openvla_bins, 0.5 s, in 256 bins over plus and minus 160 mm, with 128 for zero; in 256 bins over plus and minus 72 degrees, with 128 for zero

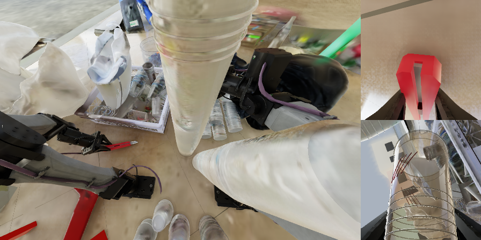R 92 -166 387, -66 -49 57, -2 77 63, 56. L -389 147 548, 44 48 76, -20 -78 60, 27. Camera 557, -4 -47 -88

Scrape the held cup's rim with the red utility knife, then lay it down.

128 128 128 128 128 128 156 127 128 128 128 128 128 45
